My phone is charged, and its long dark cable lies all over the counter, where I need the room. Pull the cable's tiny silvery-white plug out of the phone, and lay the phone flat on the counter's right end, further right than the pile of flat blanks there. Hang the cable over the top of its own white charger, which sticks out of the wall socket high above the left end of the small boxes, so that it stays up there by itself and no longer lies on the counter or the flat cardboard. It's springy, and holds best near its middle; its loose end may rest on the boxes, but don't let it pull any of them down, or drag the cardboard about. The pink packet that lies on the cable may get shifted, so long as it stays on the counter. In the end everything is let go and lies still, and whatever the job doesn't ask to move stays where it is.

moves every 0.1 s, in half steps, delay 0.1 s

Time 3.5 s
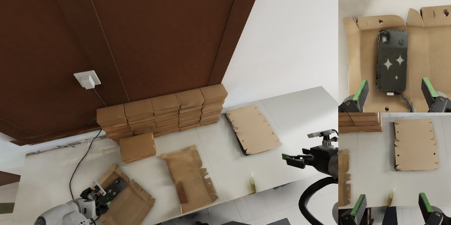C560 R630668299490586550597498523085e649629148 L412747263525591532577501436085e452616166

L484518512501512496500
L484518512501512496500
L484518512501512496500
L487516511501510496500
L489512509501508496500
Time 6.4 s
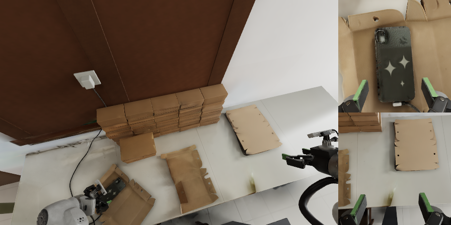C560 R630668299490586550597498523085e649629148 L412756265531590530570499429085e442625168

L505522505501494502500
L505524505499494502500
L503522505499492502500
L502522507501492502500
L500520508501492502500
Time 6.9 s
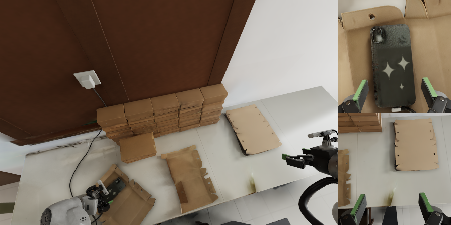C560 R630668299490586550597498523085e649629148 L412760265531590529569499428085e440626169

L500520508501492502500
L500514508501492502500
L500508508501492502500
L497504510501492502500
L498502508499490502500
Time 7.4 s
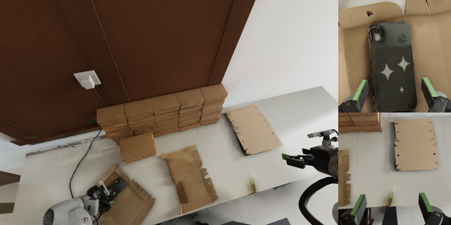C560 R630668299490586550597498523085e649629148 L413762265531590529569499428085e439628169

L498502508499490502500
L498500508499492502500
L498500506501494502500
hold
hold
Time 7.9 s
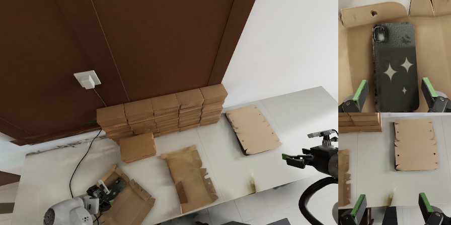C560 R630668299490586550597498523085e649629148 L412762266529591530572500430085e439628169

L505502497
L503502497
hold
hold
hold
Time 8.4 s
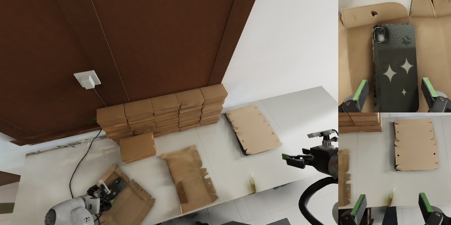C560 R630668299490586550597498523085e649629148 L413762266529591531572500431085e439628169

hold
L499498498500500500460
L499498498500500500460
L500498500500500500460
L500498500500500500460
L500498500500500500460
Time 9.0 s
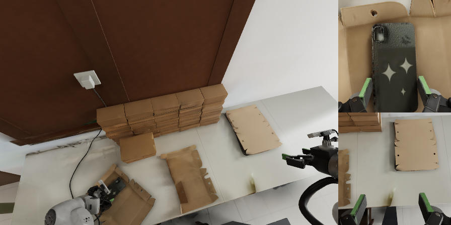C560 R630668299490586550597498523085e649629148 L412762266529591531572500431074e439628169

L500498500500500500460
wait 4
R470500496502492501500 L500484500
R440500491503484503500 L500470500
R430500490505482504500 L501466498
R414500488507476504500 L501460496
R408498488509474507500 L502458492
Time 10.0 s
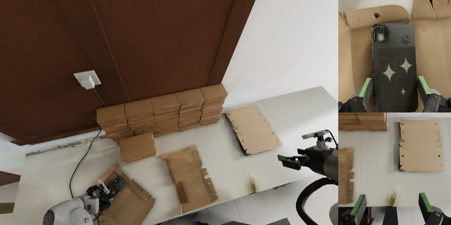C560 R622668298486586549595498530085e652629149 L412759267528590533572502431074e440627167

R398498486510472507500 L503456490
R420496488509478505500 L505464489
R419496485509476505500 L504456487496504501490
R416496487509476505500 L502448484496504501490
R404496485510472507500 L501438482498506501490
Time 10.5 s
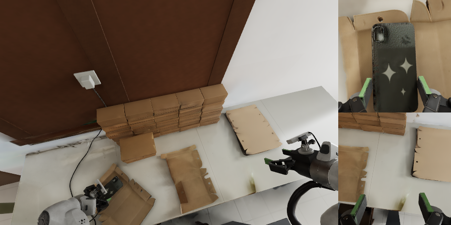C560 R606668296478584549591499542085e659628151 L410753266528590533572503430074e443624165

R422498488509478505500 L501448482496506501490
R420500490509476505500 L501448482497506503490
R415500490509476505500 L501446482497508503490
R405500492509472507500 L501438482499510504490
R421500492507476504500 L503450482499510502490
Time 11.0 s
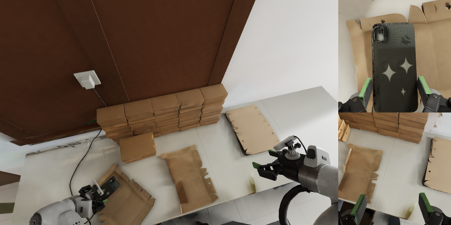C560 R591668293468581549584499555085e664627155 L409743265525591532571505429074e448620162

R419500493507476504500 L501448482499510502490
R414500494507474504500 L503448482499510502490
R403500491507472504500 L502440484499512504490
R421500494505478504500 L504450487499510502490
R417498493505476504500 L504450487499510502490
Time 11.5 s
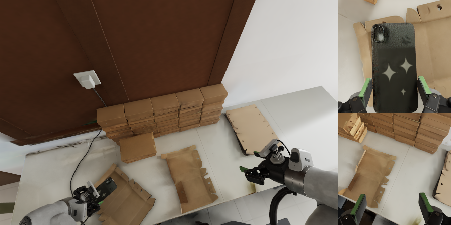C560 R576669291460579547575499566085e668623162 L407734262523592532568508427074e453616158

R412494496507474504500 L505446489499512502490
R400492494509472507500 L505440489501512504490
R416492497507476506500 L505450491499510502490
R414492496505476504500 L507448491499510502490
R409492497505476504500 L509446492499512502490
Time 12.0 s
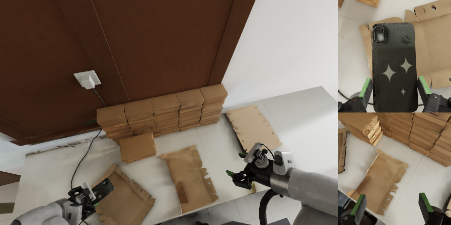C560 R562669288452576543565498576085e669618171 L406725260521592532566511425074e459614155

R399490496507472504500 L509438496501512502490
R417490499505478504500 L507448496501512502490
R413492498505476504500 L509446498501512502490
R411492500507474506500 L509442498501512502490
R399490498507472506500 L511436499501512502490
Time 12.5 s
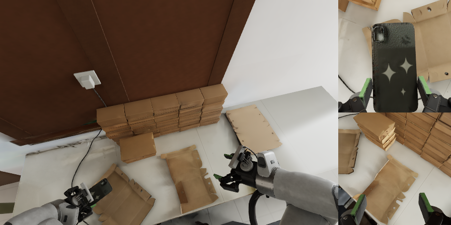C560 R547669286445574539554497584085e667612181 L406716259519593532563514423074e464612153

R416492501505478505500 L508446500501512502490
R415492501505478505500 L510444501501512502490
R408492501507476506500 L512438503503514503490
R399492498507472506500 L513430504503514503490
R416492501507476504500 L512440503504514501490
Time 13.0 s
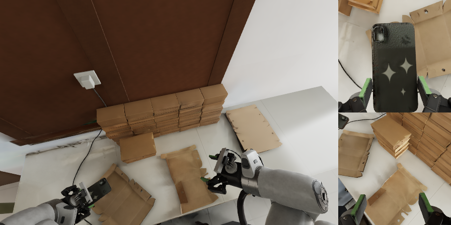C560 R532669284438571532542496591085e662606193 L407707259516594531559516421074e468610150

R412494502507476504500 L513438504504514501490
R408492503507476504500 L515436504504514501490
R398490500509474507500 L517428505503514503490
R414490503507478506500 L515438504504512501490
R412492502507478504500 L516438502504510501490
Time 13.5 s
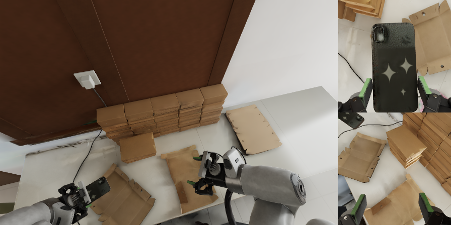C560 R517669281432569525528494596085e655603205 L409698260514594532555520418074e471611147

R408492503509476505500 L518436503502510501490
R396490500509474507500 L520430504501512502490
R414490503509480507500 L517440505502510501490
R412492504509480505500 L517438505501508502490
R408492503509478505500 L518436503501508502490
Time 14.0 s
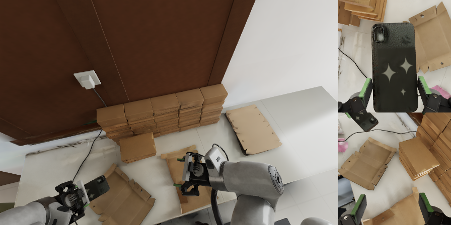C560 R503670279428567517515492598085e645601214 L410689261513594533550523416074e473611143

R396490500511474505500 L520428504501510502490
R414490503509480505500 L518440503502508501490
R410492501509478505500 L516442502502508501490
R407492498509476505500 L516444502502508501490
R397490496509472505500 L518438503499508502490
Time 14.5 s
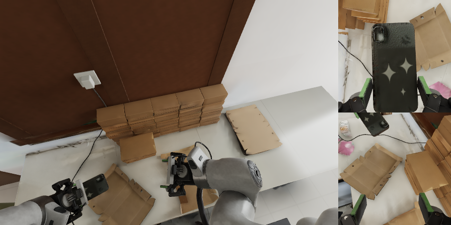C560 R489670278424565510503488599085e633601218 L412680261511593534546526415074e474612141

R413488498507478504500 L516448502500506500490
R409490497507476504500 L514462502
R404490495509474505500 L510476501
R393490495509472505500 L509484498
R411490498509478505500 L509486498
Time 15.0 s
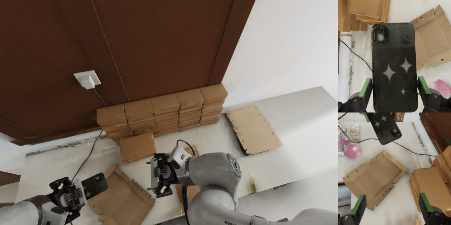C560 R474670275422563500489485598085e619603217 L413675262510593534545527415074e474612140

R407492498509476505500 L508486500
R403492497509474505500 L508486502
R395490497509472505500 L507490504
R413492504507478504500 L507494506
R410494503507478506500 L506498508
